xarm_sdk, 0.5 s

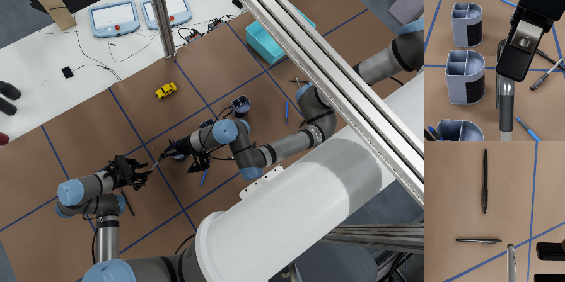R 384 326 340, 35 66 -66, 1 71 71, 10. L 388 416 302, -2 -70 -71, -100 1 1, 32. Camera 61 329 1361, 25 -17 -95, -56 -83 0
right.set_servo_cartesian([384.2, 326.2, 339.7, 133.0, 14.2, 164.6])
right.set_gripper_position(99)
left.set_servo_cartesian([387.9, 416.1, 302.1, 179.2, -44.8, -90.2])
left.set_gripper_position(315)

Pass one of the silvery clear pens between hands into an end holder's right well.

right.set_servo_cartesian([385.1, 323.0, 339.6, 133.5, 14.2, 164.8])
right.set_gripper_position(5)
left.set_servo_cartesian([388.7, 418.2, 304.1, 179.4, -44.8, -90.2])
left.set_gripper_position(310)
